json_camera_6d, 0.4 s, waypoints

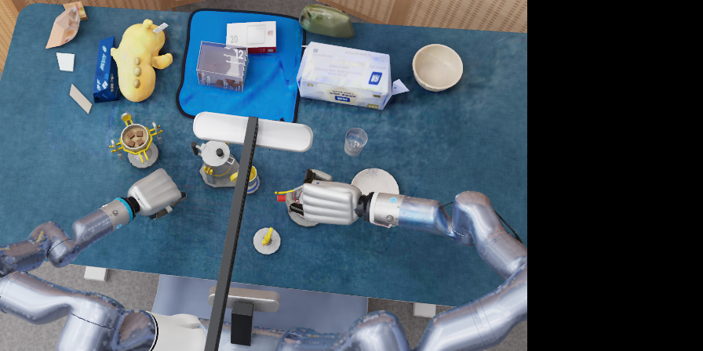R 110 31 1293, -3 -4 100, -99 10 -3, 102, tips -21 68 139, -27 162 136, -27 82 75, -44 82 67, -61 88 57. L -223 76 1529, 34 62 71, 76 -63 19, 12, tips 28 97 107, 58 116 132, 54 83 87, 90 89 99, 80 91 59. Camera 1505, 0 -32 -95
{"right": {"position": [0.110, 0.031, 1.293], "rotation": [0.097, 0.994, 0.047, -0.995, 0.099, -0.030], "gripper": 0.102, "thumb": [-0.021, 0.068, 0.139], "index": [-0.027, 0.162, 0.136], "middle": [-0.027, 0.082, 0.075], "ring": [-0.044, 0.082, 0.067], "little": [-0.061, 0.088, 0.057]}, "left": {"position": [-0.223, 0.076, 1.529], "rotation": [-0.558, -0.470, 0.684, 0.756, -0.628, 0.185], "gripper": 0.012, "thumb": [0.028, 0.097, 0.107], "index": [0.058, 0.116, 0.132], "middle": [0.054, 0.083, 0.087], "ring": [0.090, 0.089, 0.099], "little": [0.080, 0.091, 0.059]}}

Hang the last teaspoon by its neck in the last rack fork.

{"right": {"position": [0.110, 0.031, 1.293], "rotation": [0.096, 0.994, 0.051, -0.995, 0.098, -0.034], "gripper": 0.104, "thumb": [-0.021, 0.069, 0.139], "index": [-0.027, 0.162, 0.137], "middle": [-0.027, 0.082, 0.075], "ring": [-0.044, 0.082, 0.067], "little": [-0.061, 0.088, 0.057]}, "left": {"position": [-0.245, 0.060, 1.486], "rotation": [-0.560, -0.661, 0.500, 0.779, -0.625, 0.047], "gripper": 0.000, "thumb": [0.028, 0.097, 0.107], "index": [0.058, 0.116, 0.132], "middle": [0.054, 0.083, 0.087], "ring": [0.090, 0.089, 0.099], "little": [0.080, 0.091, 0.059]}}
